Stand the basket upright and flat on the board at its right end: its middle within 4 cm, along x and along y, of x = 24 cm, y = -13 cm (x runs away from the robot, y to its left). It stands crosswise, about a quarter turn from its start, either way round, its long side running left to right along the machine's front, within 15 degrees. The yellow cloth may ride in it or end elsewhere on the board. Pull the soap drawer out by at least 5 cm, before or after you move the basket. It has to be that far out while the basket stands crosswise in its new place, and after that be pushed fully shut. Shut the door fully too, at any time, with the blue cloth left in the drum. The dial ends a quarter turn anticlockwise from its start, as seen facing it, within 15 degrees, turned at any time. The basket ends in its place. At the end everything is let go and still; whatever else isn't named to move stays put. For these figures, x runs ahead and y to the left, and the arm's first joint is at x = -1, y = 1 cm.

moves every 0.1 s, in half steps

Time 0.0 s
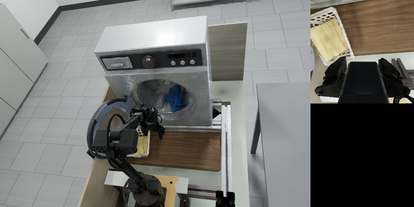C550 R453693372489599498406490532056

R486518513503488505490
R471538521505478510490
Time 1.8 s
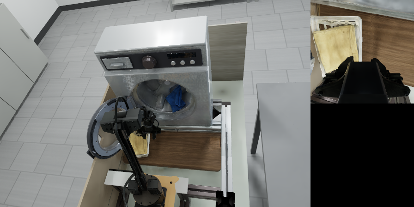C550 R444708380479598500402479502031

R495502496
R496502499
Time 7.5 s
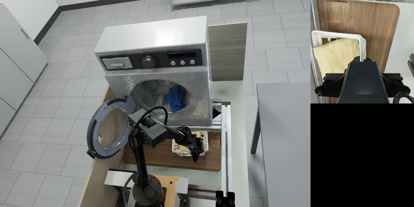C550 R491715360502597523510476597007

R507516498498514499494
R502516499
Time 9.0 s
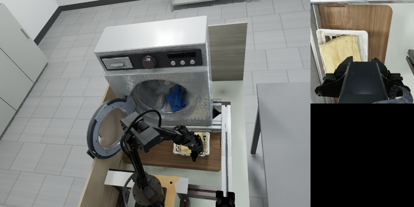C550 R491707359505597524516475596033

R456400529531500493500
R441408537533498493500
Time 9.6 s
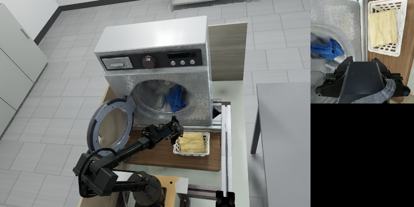C550 R477680370513582555518443580033

R428410539534492491500
R427410541534488491500
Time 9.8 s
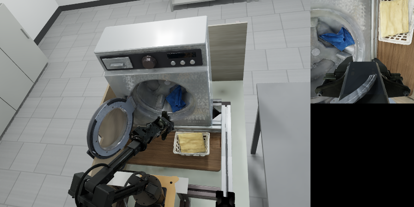C550 R470672373513577563516436575033

R431408542536490492500
R431404544536492492500
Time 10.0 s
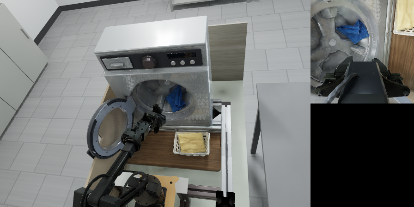C550 R465663377516568571515427567033

R427406543536490492500
R423406542536488492500
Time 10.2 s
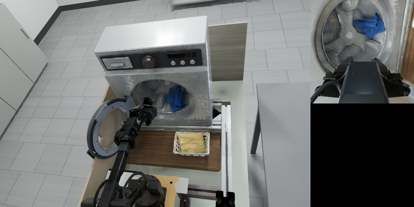C550 R460654382519558580512418556033

R424410540535488494500
R422410540533488493500
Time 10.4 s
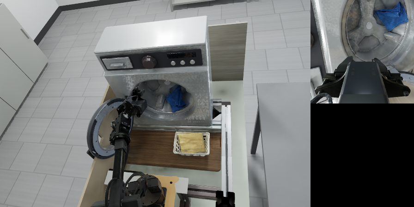C550 R453643386518544588508410544033

R427414537531492494500
R428416539531492494500
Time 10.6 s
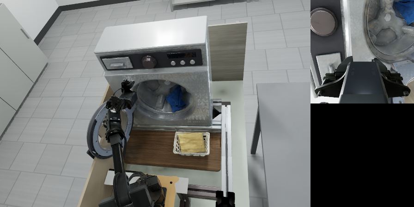C550 R447633390518533593506406532033

R430420540529494494500
R451448538518496497500
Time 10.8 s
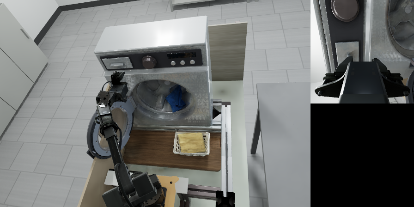C550 R442626394518524596504403523033

R471478533507496498500
R490490528504500499500
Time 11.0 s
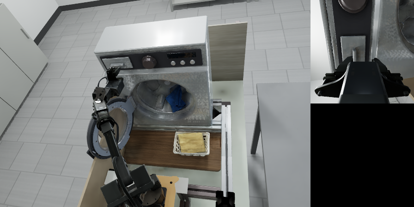C550 R440624397517522596503402522033

R494492521504500499500
R495492517
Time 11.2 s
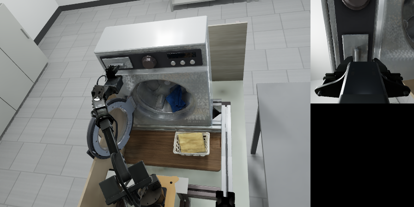C550 R439623399517521596502402521033

R494492515504498501500
R496492513
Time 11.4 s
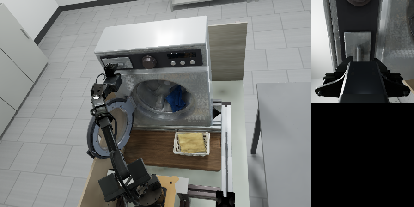C550 R438622401516520597502402520033

R498492514504502501500
R500492515
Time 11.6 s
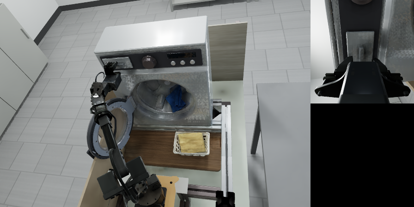C550 R438622402517519597502402519033

R499496510
R501496504
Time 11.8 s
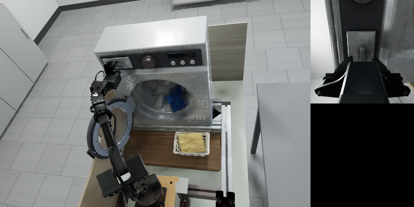C550 R438621403517519597502402518033

hold
hold
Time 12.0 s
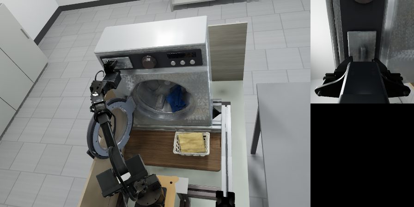C550 R438621403517518597502402518033

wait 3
R505500510501500498492
R509498517502500501492
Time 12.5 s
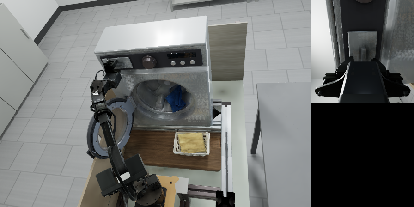C550 R438621404516518597502402518029

R511500512500500500470
R507500504501500498474
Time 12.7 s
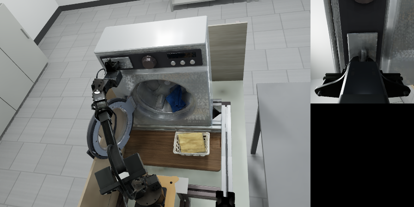C550 R438621405516519597504402518011

R504502501501502498488
R504496501502502499493
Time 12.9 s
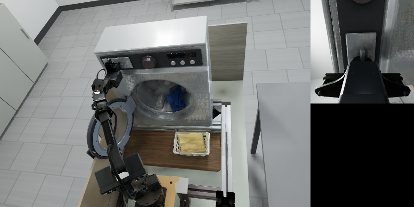C550 R438622405516519597504402518008

R504496501501500498493
R504496501501500498493
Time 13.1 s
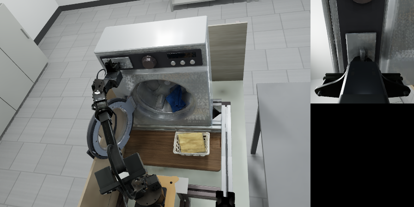C550 R438622405516519597504402518008

R501496475
R496494455
R490496449
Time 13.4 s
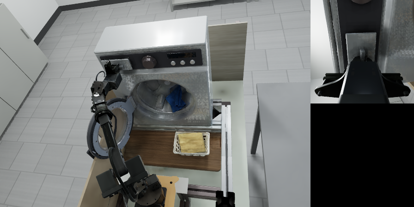C550 R438622402516519597504402518008

R494496463
R494496469
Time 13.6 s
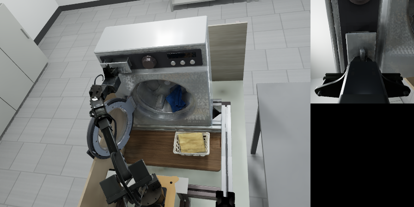C550 R437622399516519597504402518008

R494496469
R497496468
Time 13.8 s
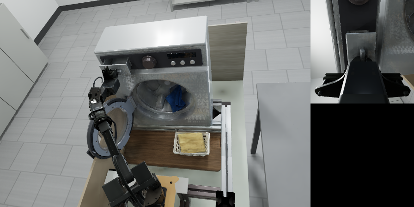C550 R437622396516519597504402518008

R496496472
R499496477
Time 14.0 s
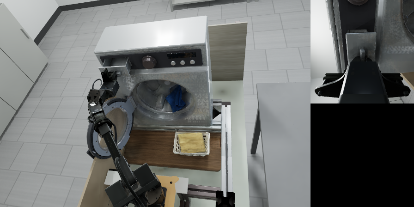C550 R436622394516519597504402518008

R500496477
R500496477
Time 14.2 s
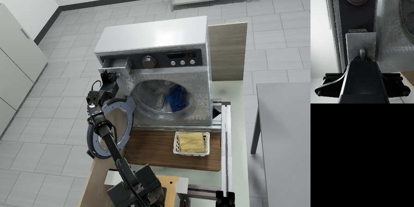C550 R436622393516519597504402518008

R498496479
R499496481
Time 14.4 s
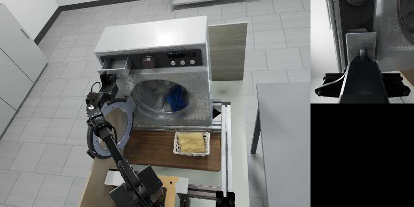C550 R436622391516519597504402518008

R502498486
R503498490
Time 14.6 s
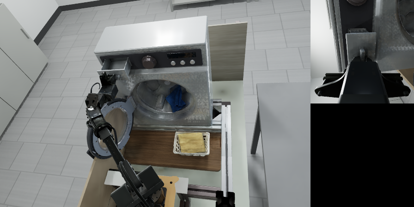C550 R436622391516519597504402518008

R502498492
R502496492
R502496492
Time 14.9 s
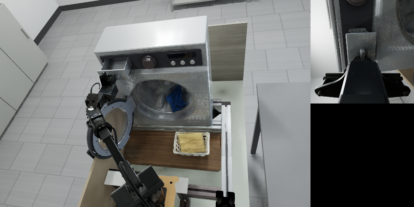C550 R436622391516519597504402518008

R502498492
R504498495
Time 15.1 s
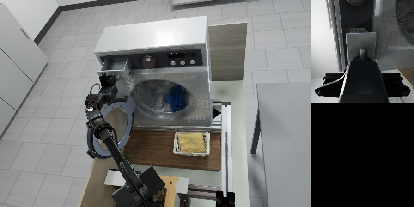C550 R436622390516519597504402518008

hold
hold
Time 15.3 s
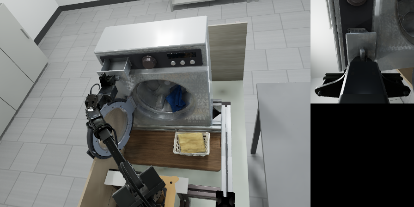C550 R436622390516519597504402518008

hold
R505500526
R508500550
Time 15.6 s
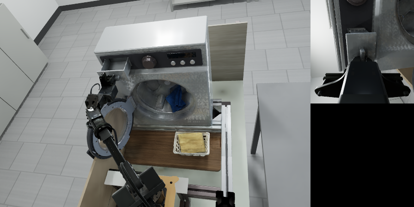C550 R436622391515519597504402518008

R515502556
R512500537
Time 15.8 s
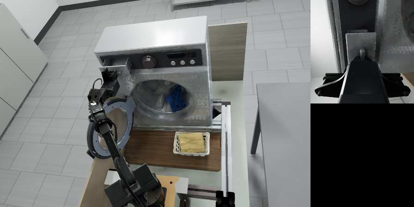C550 R437622396515519597503402518008

R509500532
R509498534
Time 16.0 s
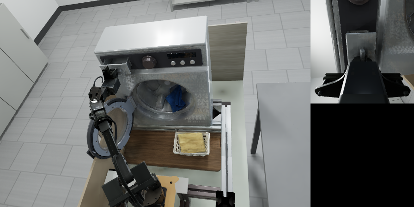C550 R437622398515519597504402518008

R511498534
R508498529
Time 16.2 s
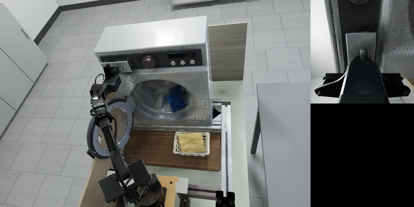C550 R438622400515519597504402518008

R507500527
R508500523
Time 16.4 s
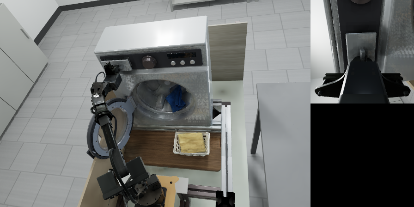C550 R438622402516519597504402519008

R508500523
R508500523
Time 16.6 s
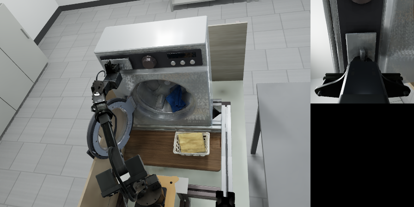C550 R438622404516519597504402519008

R506498521
R506500516500502500521
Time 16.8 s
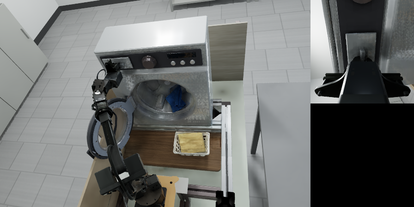C550 R438622405516519597503402519010

R505498512500502500521
R502500509502500501515
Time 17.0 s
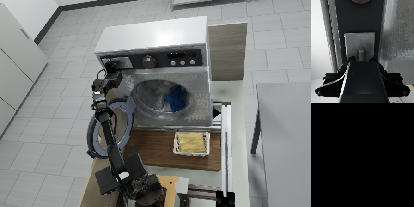C550 R438622405516520597503402519025

R504496509
R505496510
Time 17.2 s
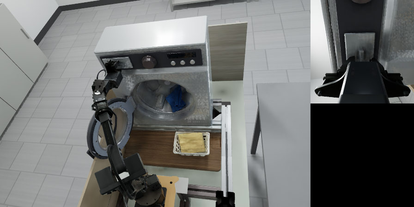C550 R438622405516519597503402519026

R503496511
R503496511
R504496509
R504494509
R503496511
R503496511
R504496509
R503496511
R503496511
R503496511
R504494509
R514496481501502502500
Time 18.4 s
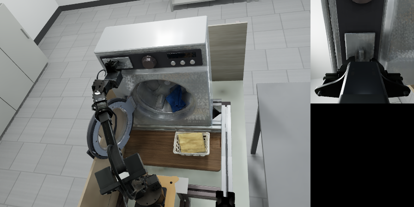C550 R439622404516519597502402519026

R526496455
R523494463
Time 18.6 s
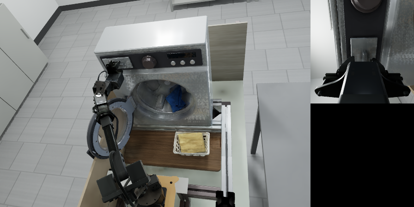C550 R441620400517517597501401517027

R536502475501502502511
R558508480499502502511
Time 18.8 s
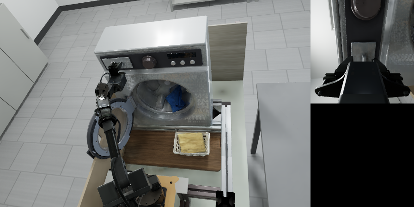C550 R445620398517517597500402517035

R550506486499504502506
R556500487501508504510
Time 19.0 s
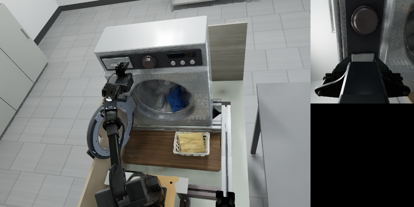C550 R450620396518517597501402517040

R560504486499502504509
R555504489501506502505
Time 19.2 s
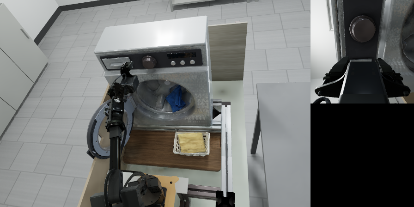C550 R455620394518518597501402518046

R556502495503510503510
R547506503499502504510
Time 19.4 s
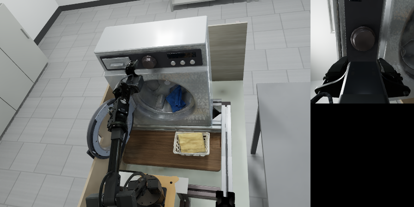C550 R459620394518518597500402519053

R551504503501506504506
R543502502503508505500
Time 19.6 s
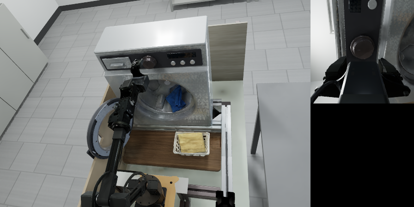C550 R463620393519518597500402519055

R528502512501506504500
R519502522
